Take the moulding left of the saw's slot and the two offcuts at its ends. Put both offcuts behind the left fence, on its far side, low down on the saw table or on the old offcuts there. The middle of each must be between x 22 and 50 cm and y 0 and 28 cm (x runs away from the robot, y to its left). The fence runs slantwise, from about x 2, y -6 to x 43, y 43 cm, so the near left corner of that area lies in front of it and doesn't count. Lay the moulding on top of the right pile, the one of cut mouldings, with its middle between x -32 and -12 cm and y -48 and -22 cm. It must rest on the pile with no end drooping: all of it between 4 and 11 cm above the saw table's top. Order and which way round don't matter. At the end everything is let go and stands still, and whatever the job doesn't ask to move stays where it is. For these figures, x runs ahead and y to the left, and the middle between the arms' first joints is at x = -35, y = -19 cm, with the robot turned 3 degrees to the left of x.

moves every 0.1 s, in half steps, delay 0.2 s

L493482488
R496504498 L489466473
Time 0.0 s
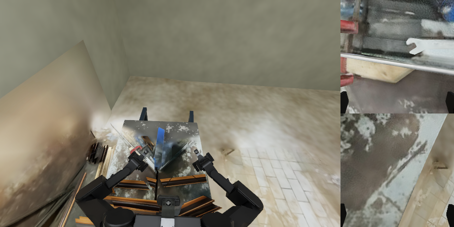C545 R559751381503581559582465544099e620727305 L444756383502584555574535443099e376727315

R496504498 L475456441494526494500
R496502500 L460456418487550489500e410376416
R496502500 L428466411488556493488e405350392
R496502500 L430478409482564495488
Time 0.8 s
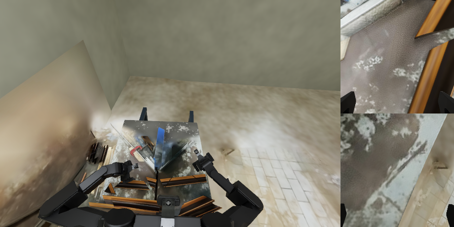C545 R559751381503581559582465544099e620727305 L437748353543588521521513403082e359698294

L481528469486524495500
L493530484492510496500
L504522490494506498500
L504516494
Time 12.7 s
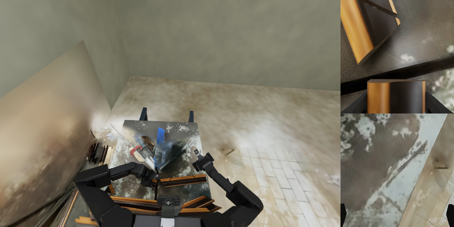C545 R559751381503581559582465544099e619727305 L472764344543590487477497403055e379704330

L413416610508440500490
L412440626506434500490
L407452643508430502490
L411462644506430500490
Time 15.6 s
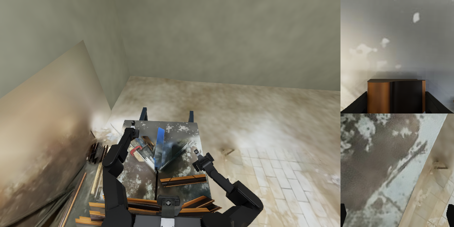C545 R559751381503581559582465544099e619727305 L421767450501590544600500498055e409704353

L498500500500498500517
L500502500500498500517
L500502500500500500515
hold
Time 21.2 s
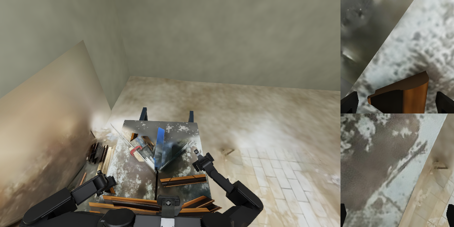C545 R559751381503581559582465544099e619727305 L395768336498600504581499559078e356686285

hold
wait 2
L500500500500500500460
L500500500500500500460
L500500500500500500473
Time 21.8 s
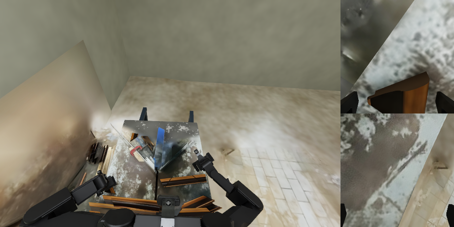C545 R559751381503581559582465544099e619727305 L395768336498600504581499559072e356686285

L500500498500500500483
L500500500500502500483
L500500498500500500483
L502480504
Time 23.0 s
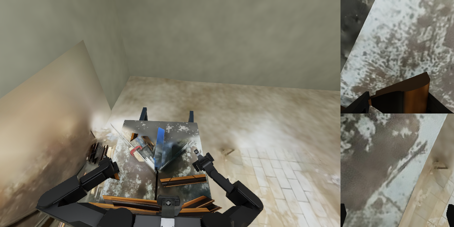C545 R559751381503581559582465544099e619727305 L404751356499600501586500550054e361688303

L535464645506508502490
L537466644504508500490e571460599
L537468646504508502490e581456596
L533468647504506504490
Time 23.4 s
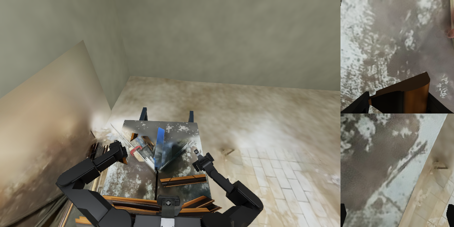C545 R559751381503581559582465544099e619727305 L414746383500600502591499541054e373686325

L533476647504506502490
L531486641504506502490
L527486639504502502490e618476579
L518504617504500502490e611484565
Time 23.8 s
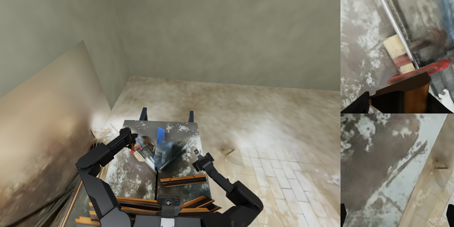C545 R559751381503581559582465544099e619727305 L425743409500600501595499530054e391681343

L507516598506498504490
L493556556502496502490
L485594527500494500490
L486608503
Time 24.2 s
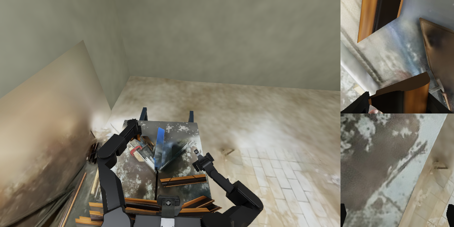C545 R559751381503581559582465544099e619727305 L432746431499600505597499524054e411682355

L494588498
L504548504
L506528506
L504508504
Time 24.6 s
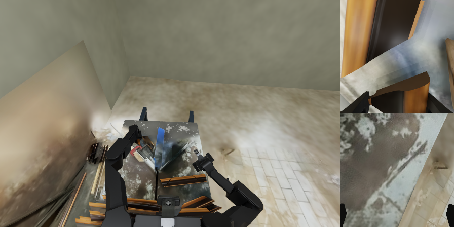C545 R559751381503581559582465544099e619727305 L429766432498600503597502526054e417692358

hold
hold
hold
hold
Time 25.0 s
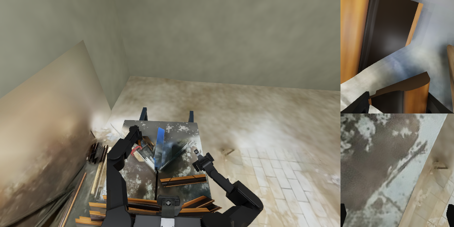C545 R559751381503581559582465544099e619727305 L429768432498600504597501526054e419694358

hold
hold
hold
hold
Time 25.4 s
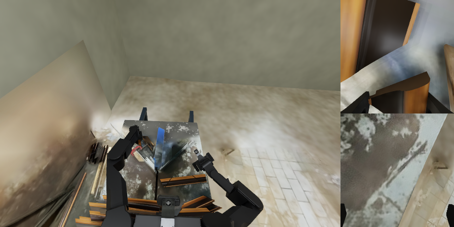C545 R559751381503581559582465544099e619727305 L430768432499600504597500526054e419694358

L498500500500500500517
L498500500500500500517
L500500500500500500514
hold
hold
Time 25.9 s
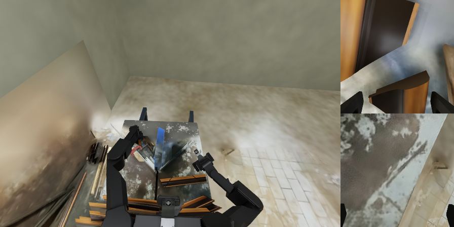C545 R559751381503581559582465544099e619727305 L430768433499600504597500526069e419694358

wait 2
L498476500
L498452500
L494404494
L488360495
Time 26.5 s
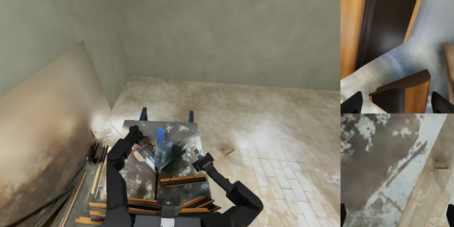C545 R559751381503581559582465544099e619727305 L430767432499600502596500526069e417692358

L472364467506504502500
L463400436504504504500
L458448414502506504500
L464476416502508504500e417456442
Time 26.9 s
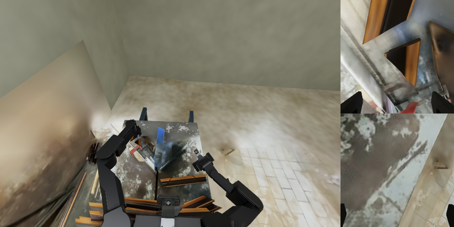C545 R559751381503581559582465544099e619727305 L428745427501600503596498529069e407681353

L481488435500508504500e450460458
L486480457502508506500
L493488482502504504500
L494494490
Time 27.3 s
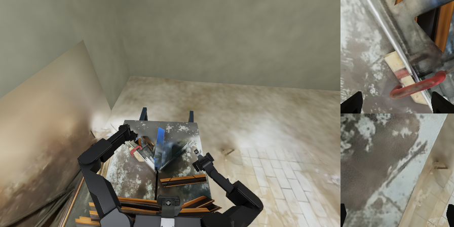C545 R559751381503581559582465544099e619727305 L421742412501600502596499528069e393675344

L494492500
L494492500
L494492502
L494492502
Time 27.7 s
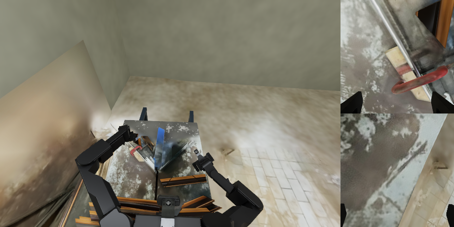C545 R559751381503581559582465544099e619727305 L421741411500600502596499527069e391674342

L496492502
L496494500
hold
hold
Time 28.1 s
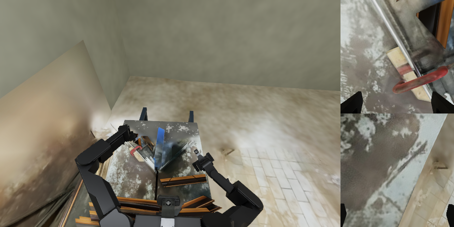C545 R559751381503581559582465544099e619727305 L421740411500600503596500526069e391673342

hold
hold
hold
hold
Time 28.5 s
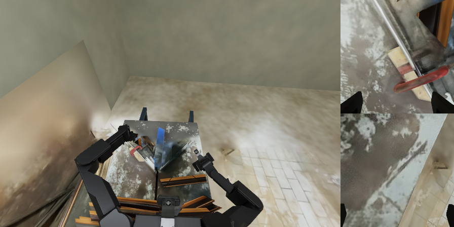C545 R559751381503581559582465544099e619727305 L420740411499600503596500526069e391673342

hold
hold
hold
hold
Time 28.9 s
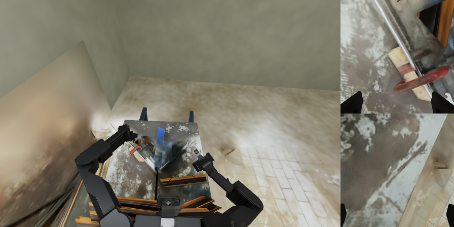C545 R559751381503581559582465544099e619727305 L420740411499600503596500526069e391673342

hold
hold
hold
hold
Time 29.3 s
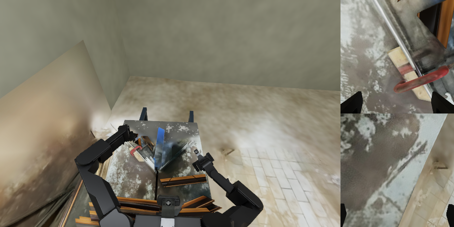C545 R559751381503581559582465544099e619727305 L420740411499600503596500526069e391673342

hold
hold
hold
hold
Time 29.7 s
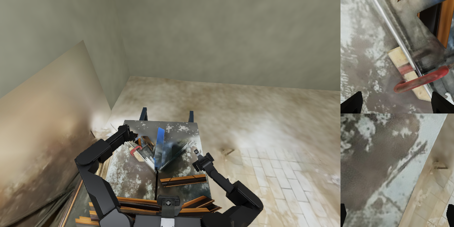C545 R559751381503581559582465544099e619727305 L420740411499600503596500526069e391673342

done
